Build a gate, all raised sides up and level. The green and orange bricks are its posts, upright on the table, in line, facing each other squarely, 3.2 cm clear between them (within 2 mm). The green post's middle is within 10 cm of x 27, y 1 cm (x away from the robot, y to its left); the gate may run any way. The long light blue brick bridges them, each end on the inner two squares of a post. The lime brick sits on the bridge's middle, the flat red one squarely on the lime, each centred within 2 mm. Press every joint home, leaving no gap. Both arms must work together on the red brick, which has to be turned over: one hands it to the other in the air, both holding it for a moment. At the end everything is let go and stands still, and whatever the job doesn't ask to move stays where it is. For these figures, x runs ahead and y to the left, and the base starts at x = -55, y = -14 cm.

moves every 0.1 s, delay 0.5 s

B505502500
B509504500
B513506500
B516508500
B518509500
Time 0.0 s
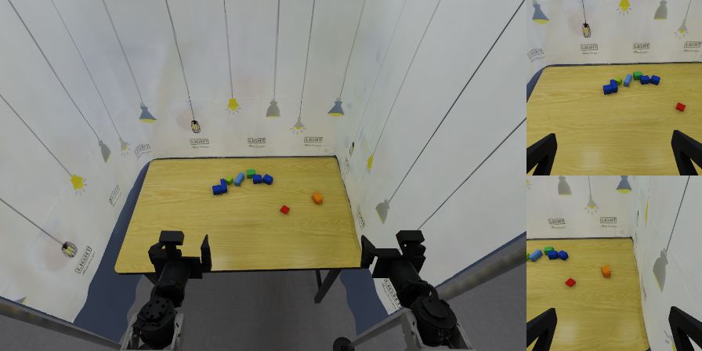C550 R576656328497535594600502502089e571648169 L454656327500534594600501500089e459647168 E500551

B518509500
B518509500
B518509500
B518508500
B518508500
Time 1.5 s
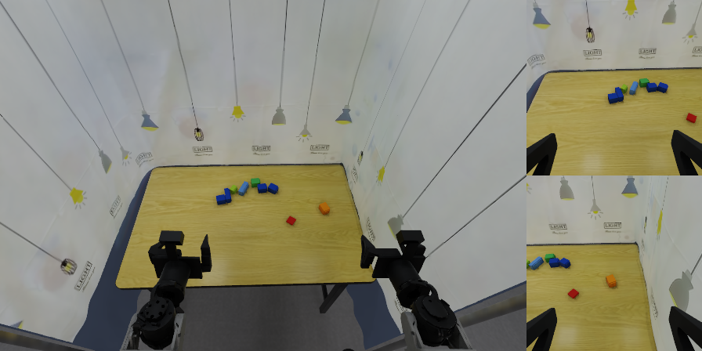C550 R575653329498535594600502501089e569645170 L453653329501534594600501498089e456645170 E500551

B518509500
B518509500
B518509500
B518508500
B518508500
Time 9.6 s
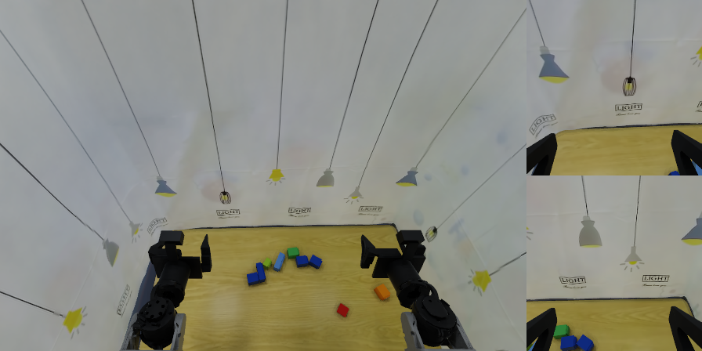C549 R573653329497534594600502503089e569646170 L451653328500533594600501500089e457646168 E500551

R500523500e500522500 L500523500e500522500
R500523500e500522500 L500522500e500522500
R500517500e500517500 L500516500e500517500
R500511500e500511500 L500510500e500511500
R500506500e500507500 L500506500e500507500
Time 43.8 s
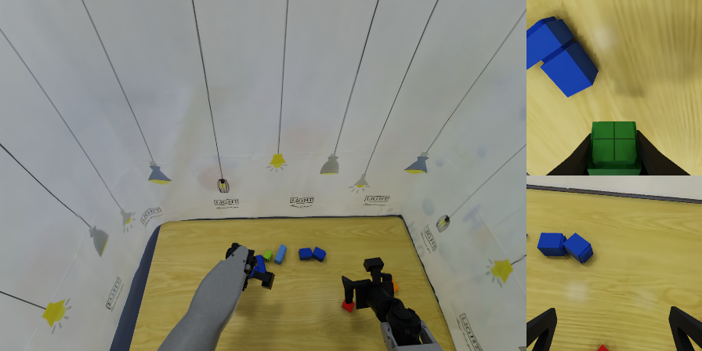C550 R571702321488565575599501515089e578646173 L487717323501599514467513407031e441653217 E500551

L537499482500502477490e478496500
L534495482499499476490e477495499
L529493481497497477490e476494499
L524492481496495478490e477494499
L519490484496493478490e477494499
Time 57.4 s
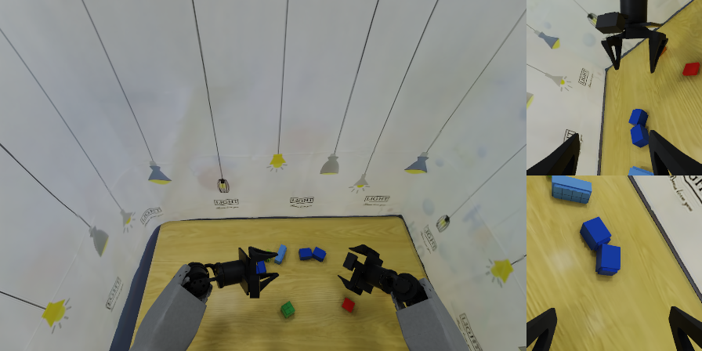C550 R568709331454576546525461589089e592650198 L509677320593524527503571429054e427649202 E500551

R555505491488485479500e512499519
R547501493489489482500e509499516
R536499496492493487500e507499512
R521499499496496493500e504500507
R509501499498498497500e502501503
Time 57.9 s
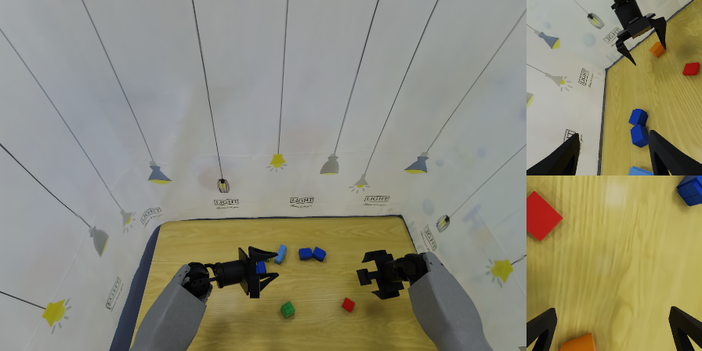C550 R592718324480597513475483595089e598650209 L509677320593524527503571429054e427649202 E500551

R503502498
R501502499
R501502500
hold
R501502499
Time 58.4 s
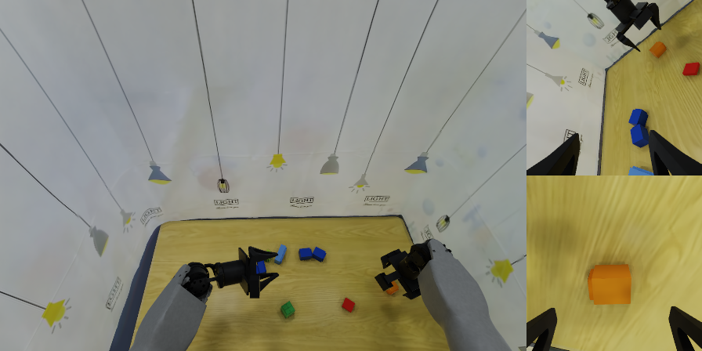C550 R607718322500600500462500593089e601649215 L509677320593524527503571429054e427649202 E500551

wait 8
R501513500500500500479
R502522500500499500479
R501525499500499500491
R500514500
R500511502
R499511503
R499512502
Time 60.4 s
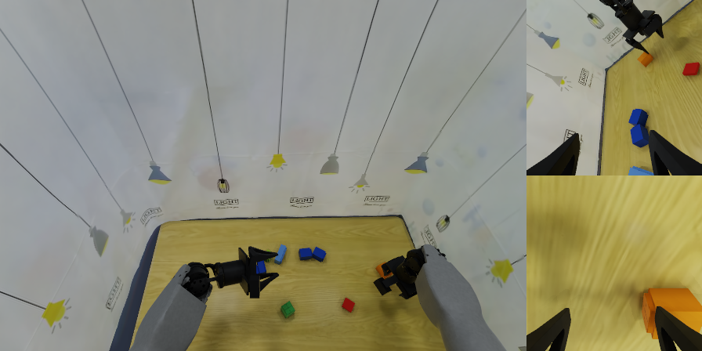C550 R609726323500600500461500592067e601649216 L509677320593524527503571429054e427649202 E500551

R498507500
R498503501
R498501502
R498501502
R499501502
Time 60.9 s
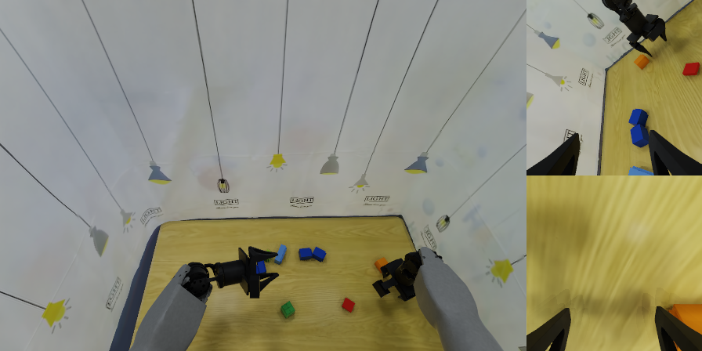C550 R609732321501600499461501592067e601649217 L509677320593524527503571429054e427649202 E500551

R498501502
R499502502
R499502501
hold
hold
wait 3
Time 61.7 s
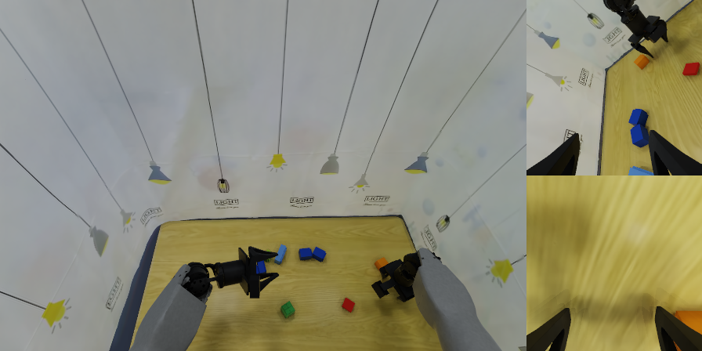C550 R609732322501600499461501592067e601649217 L509677320593524527503571429054e428649202 E500551

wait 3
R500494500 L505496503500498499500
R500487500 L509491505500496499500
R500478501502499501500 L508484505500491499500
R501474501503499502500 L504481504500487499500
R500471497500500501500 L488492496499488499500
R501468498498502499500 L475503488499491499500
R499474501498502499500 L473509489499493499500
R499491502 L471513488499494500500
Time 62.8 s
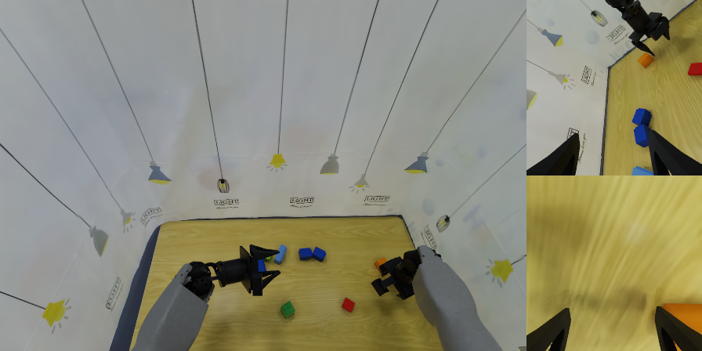C550 R607727323499600501460499592067e601649217 L511673322591524533507571430054e429649199 E500551

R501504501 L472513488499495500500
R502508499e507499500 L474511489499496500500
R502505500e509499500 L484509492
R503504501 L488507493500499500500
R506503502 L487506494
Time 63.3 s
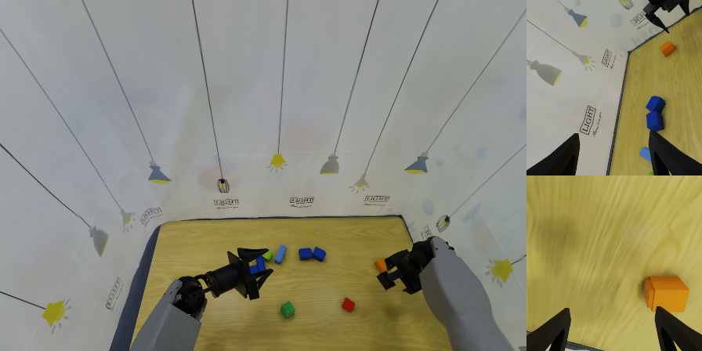C550 R607714322499600499461501592067e602649214 L501672320585522548521570431054e430648188 E500551

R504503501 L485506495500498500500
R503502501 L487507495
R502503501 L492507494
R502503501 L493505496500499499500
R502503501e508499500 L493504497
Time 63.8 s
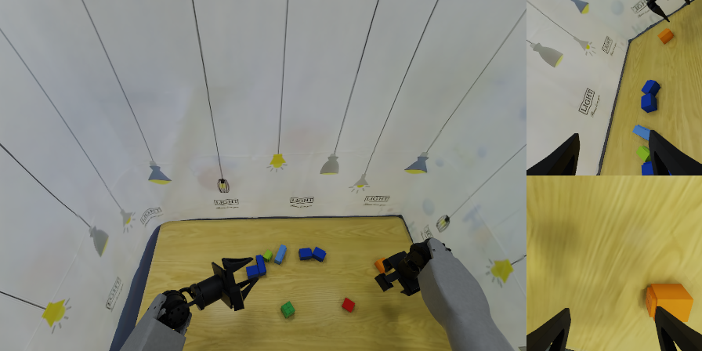C550 R606717321499600498461501592067e603648215 L493675316583522552523570433054e427645182 E500551

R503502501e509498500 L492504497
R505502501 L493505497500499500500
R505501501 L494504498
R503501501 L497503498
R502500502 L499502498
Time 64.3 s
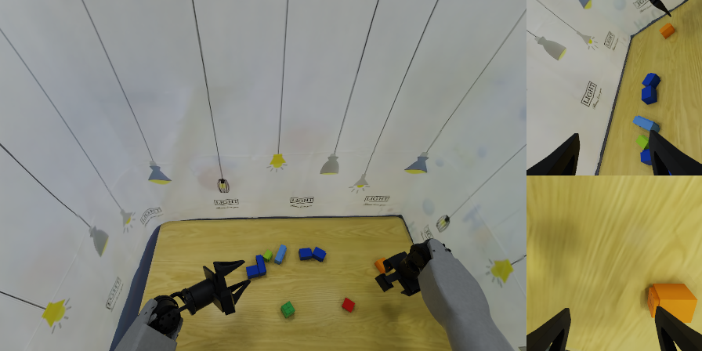C550 R606718322499600499461501592067e604648215 L487677315581522554525570433054e426644180 E500551

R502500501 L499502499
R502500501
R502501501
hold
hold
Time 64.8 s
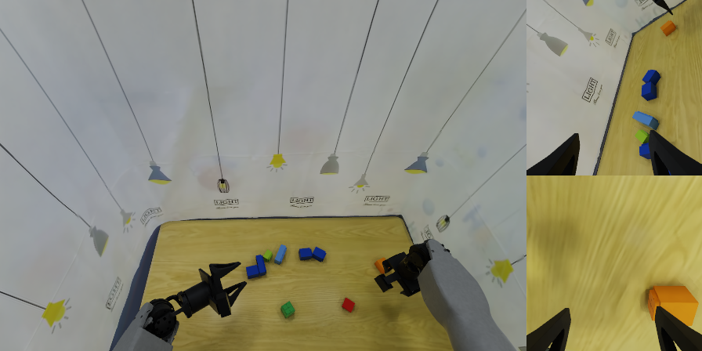C550 R606719321499600498461501592067e605648215 L486677314581522555526570433054e425643179 E500551

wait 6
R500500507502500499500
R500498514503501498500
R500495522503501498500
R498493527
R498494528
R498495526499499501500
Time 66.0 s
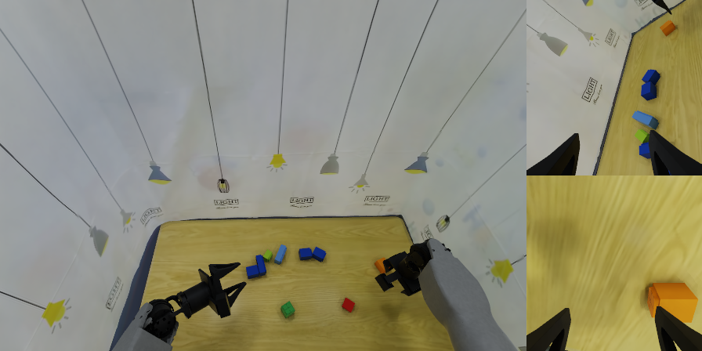C550 R607718322500600499462500592067e605648217 L485677314581522555526570433054e425643179 E500551

R497497521
R497499517498499501500
R497500512
R497501507e505498509
R497504502e506499504
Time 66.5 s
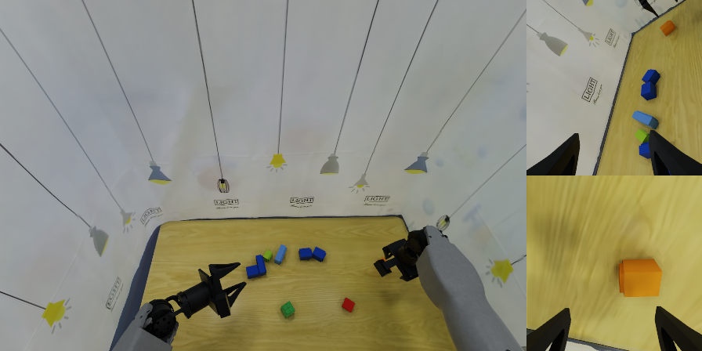C550 R609715334502600502463499593067e605647225 L485677314581522555526570433054e425643179 E500551

R499508499
R503509499
R501509499
R499508500
R499508500
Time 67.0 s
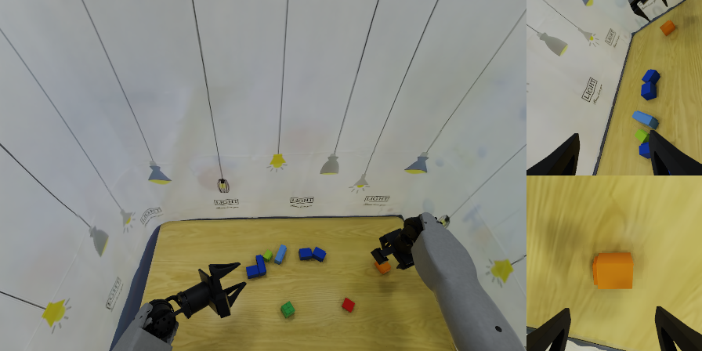C550 R606715340500600500461500592067e604646232 L485677314581522555526570433054e425643179 E500551

R498506500
R498504500
R498502500
R498501500
R498502500
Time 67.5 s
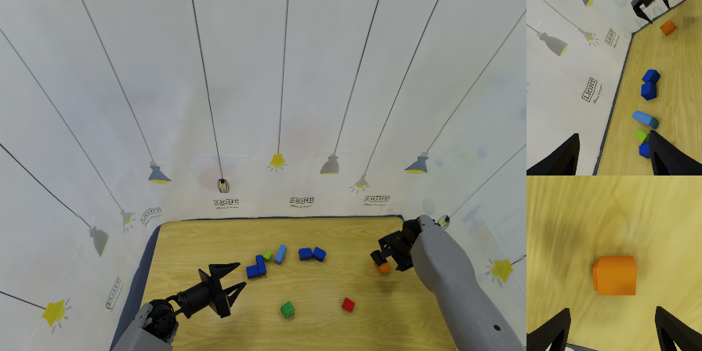C550 R608718339501600500462501593067e605646232 L485677314581522555526570433054e425643179 E500551

R498502500
R498502500
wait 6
R498513500500499501500
R496522500
R495524498
R496515498
R498511500
R500511501
R501512501
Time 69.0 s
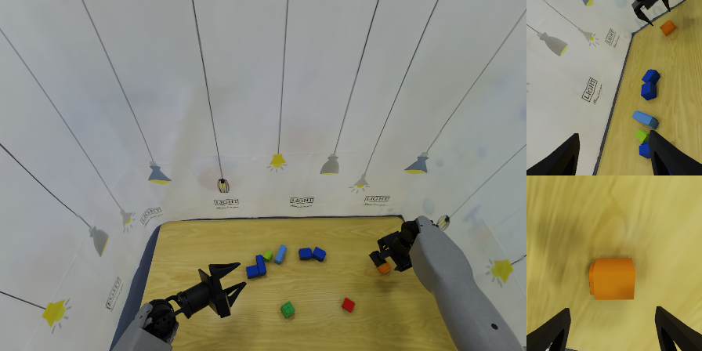C550 R608722340500600500462500592067e604646233 L485677314581522555526570433054e425643179 E500551

R501511499
R499510499
R499509500
R499509500
R499509500
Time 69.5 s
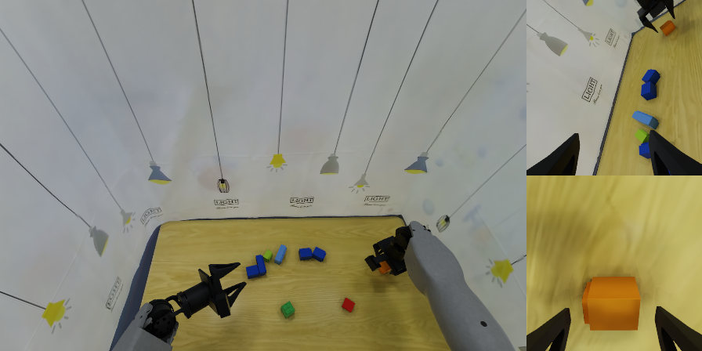C550 R607728339500600500462500592067e602646234 L485677314581522555526570433054e425643179 E500551

R500506500
R499503500
hold
hold
hold
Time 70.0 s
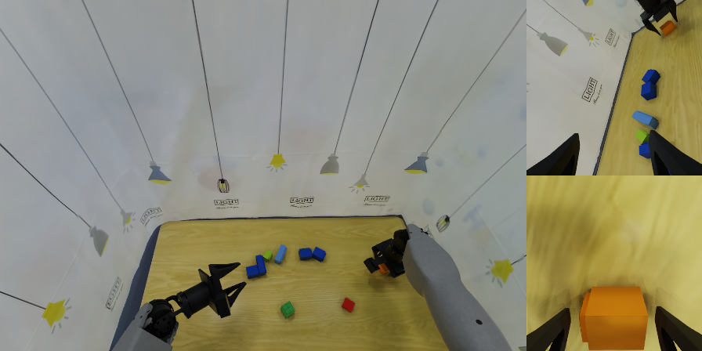C550 R607732339500600500462500592067e602646235 L485677314581522555526570433054e425643179 E500551

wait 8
R501502500499500500460
R500502500499500500460
R500501500500501500460
R500502500500500500460
R500502499499500500460
R501502499500500500460
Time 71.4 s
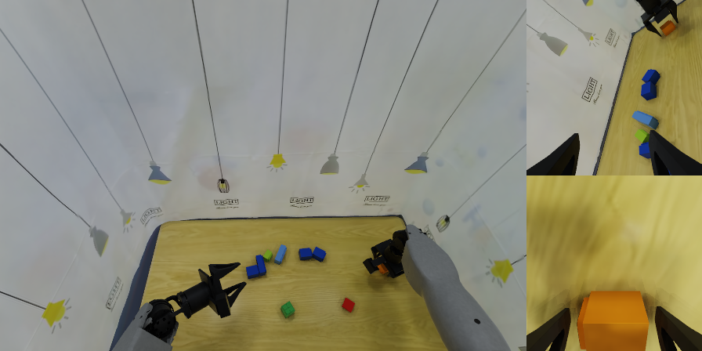C550 R607732339500600499461501592052e602646235 L485677314581522555526570433054e425643179 E500551

R501502499
R500502500
hold
hold
R500492500 L506503504
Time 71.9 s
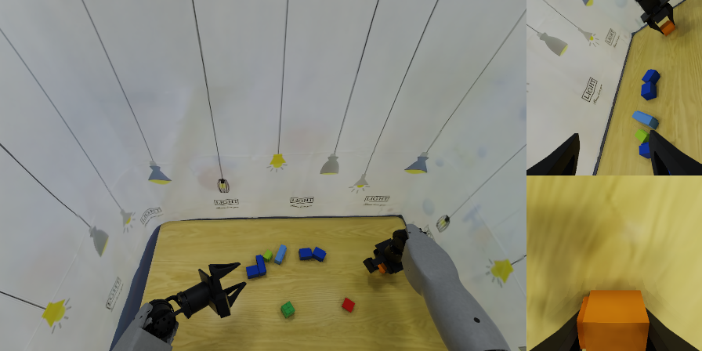C550 R607732339500600499461501592042e601646236 L485677314581522555526570433054e425643179 E500551

R500483500 L511505508
R495473501501503506490 L518506511499500500500
R493469499502505511490 L521504516
R484474496501506513490 L518502513
R471482494501506514490 L512502509
R471489495501505512490 L506503505
R467491494499504512490 L506504504
R467489494498505512490 L507503504
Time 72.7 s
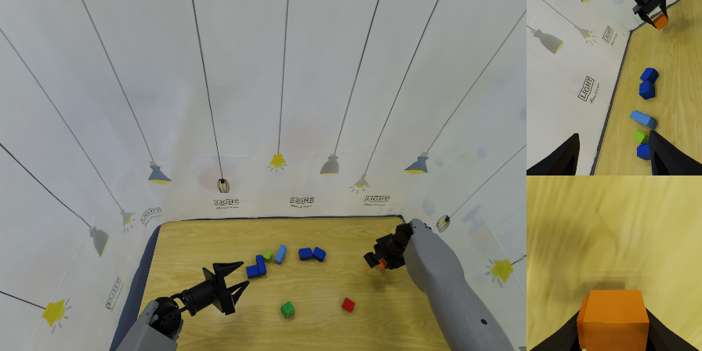C550 R604721341492600501466496594042e601647234 L490680317581523554525569433054e427644182 E500551

R471488496499506511490 L509503503
R469488496499505512490e494504494 L506501504
R466488494497506513490e496504494 L503501502
R472490494497505510490 L501501501
R473490496496505510490 L502502501
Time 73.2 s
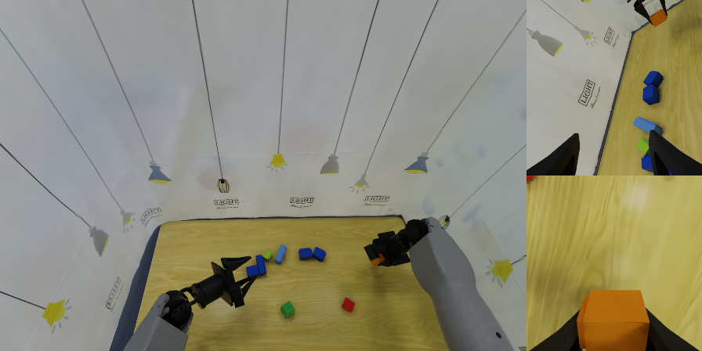C550 R591713339470595503476490597042e597649230 L493681319581523554525569433054e430646185 E500551

R467488496495506513490 L502501501
R467490496496505512490e497503497 L502501501
R466490496496504511490e502502497 L502501500
R471491494494504510490
R480491496494505509490
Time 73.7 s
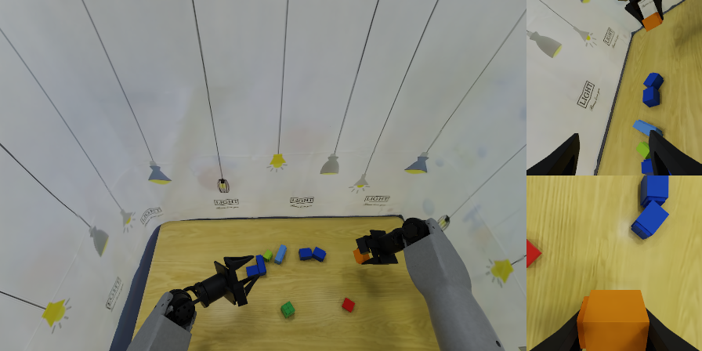C550 R577705337452588503488490599042e593650227 L494681320581523554525570433054e431647186 E500551

R472490497493505510490e497502499
R463490495492505512490e498502499
R471493496493503509490
R476492498493504508490
R469491496491505510490e496502501
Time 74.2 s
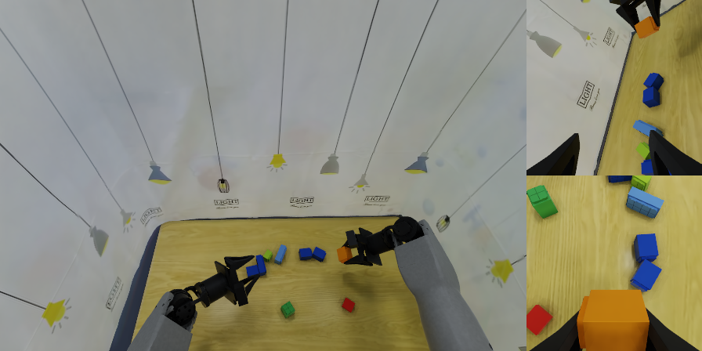C550 R562699335436576501499498600042e589651227 L495681320581523554525569433054e431647186 E500551

R471492497492504510490e502501500
R471495495491502508490
R474494497489504509490
R475493500492504508490e497502503
R468492498491503509490e499501504
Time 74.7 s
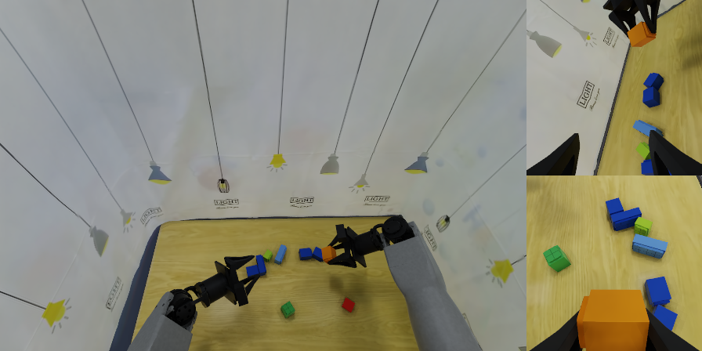C550 R545694333422562497506513599042e586652227 L495681320581523554526569433054e431647186 E500551

R468494495488502509490
R481496499490503506490
R475495499490502507490
R466492497487502509490e492502506
R471495498490502507490e500501506
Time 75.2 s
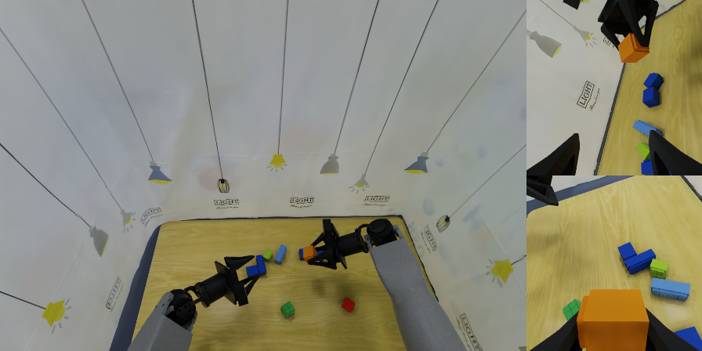C550 R528690330413548491507531595042e582652227 L495681320581523554525569433054e431647186 E500551

R476497498491501505490
R483498501490502505490
R479497500490502506490
R482496499494500505490e500501505
R483497498495499504490e505500505
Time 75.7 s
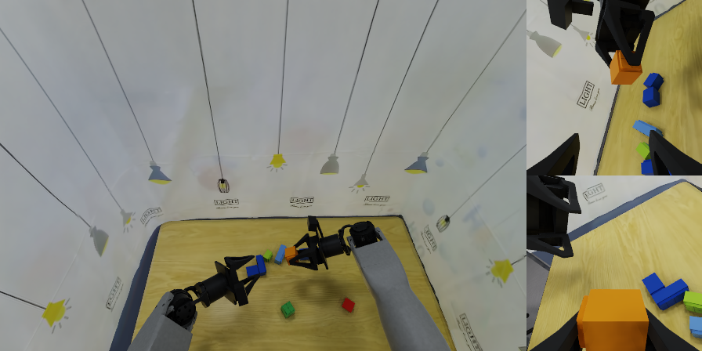C550 R513687327407534485505550586042e578653229 L495681320581523554526569433054e431647186 E500551

R491501500495500501490
R496502504495502501490
R492500501495501502490
R491500499496500502490e503501504
R491498500497500503490e505500504
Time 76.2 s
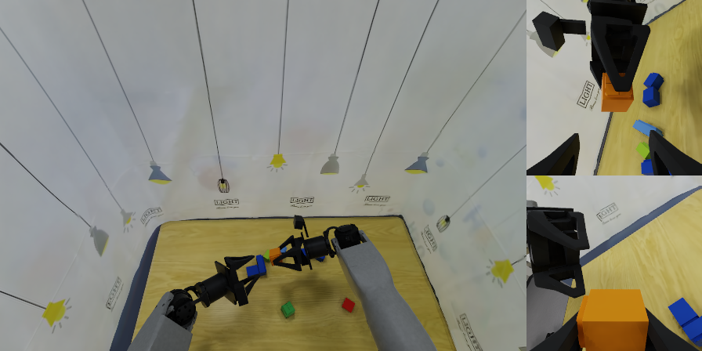C550 R504685326404524482501562578042e575653230 L495681320581523554526569433054e431647186 E500551

R493500500497500502490
R498501502496501501490
R496501501497500501490
R497501501
R498500502e505501503
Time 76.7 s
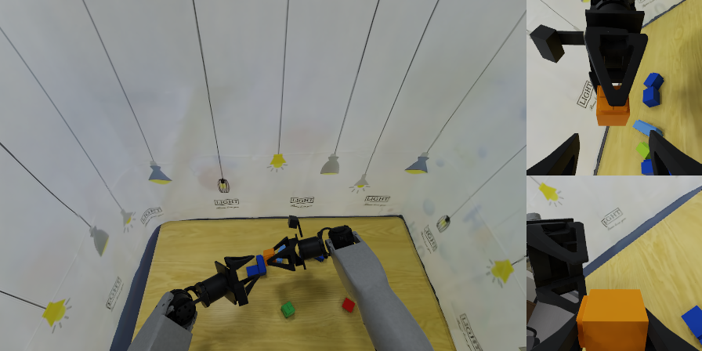C550 R500684325404519482500568573042e575653232 L495681320581523554525569433054e431647186 E500551

Re506501502
hold
R504502502
R503501502
hold
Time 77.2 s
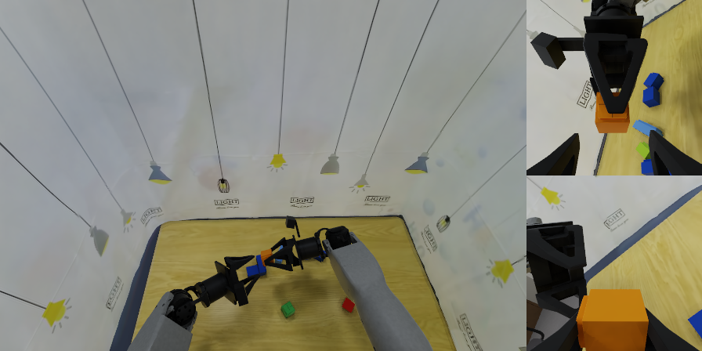C550 R499685326403517482500571570042e575652232 L495681320581523554525569433054e431647186 E500551

hold
hold
hold
hold
hold
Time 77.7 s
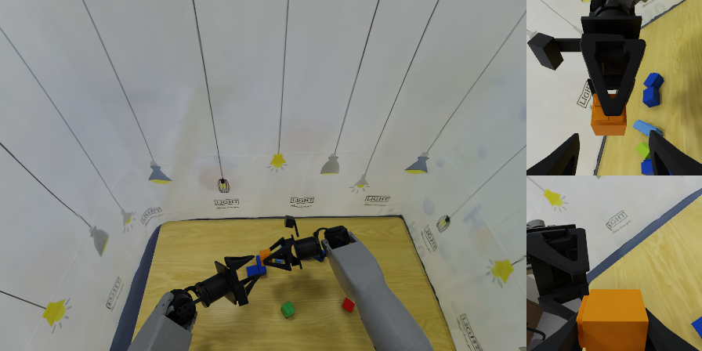C550 R499685326403518482500571571042e576652233 L495681320581523554526569433054e432647186 E500551

hold
L505503507500499501500
L510503513
L509501511
L508501509
L507504507
L508506506
L509504505
L506502506
L505502506
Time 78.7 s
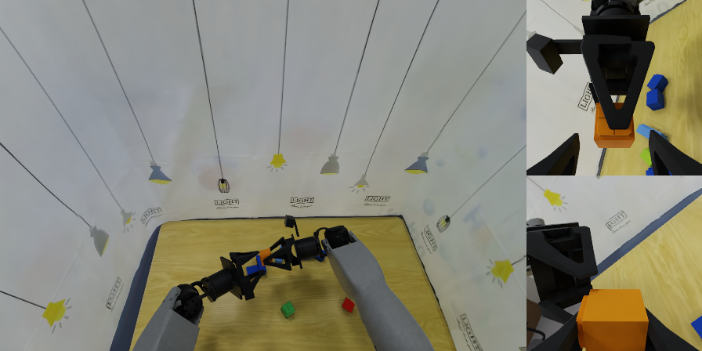C550 R499684326403518482500571571042e576652233 L498680324580523555525570433054e434649189 E500551

L505503505
L506503504
L503502503
L501502502
L499502501
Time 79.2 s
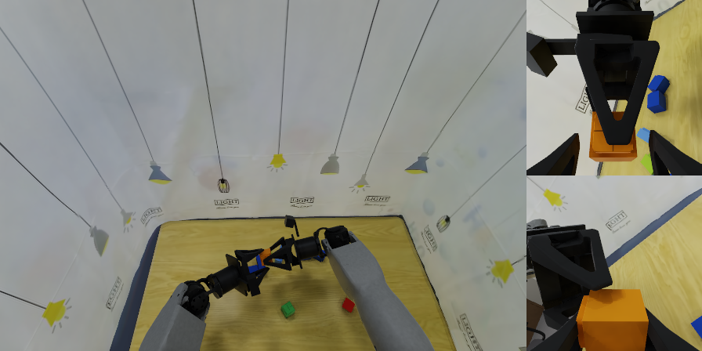C550 R499684326403518482500571571042e576652233 L501682326580524555525570433054e436650191 E500551

L499502500
hold
hold
hold
hold
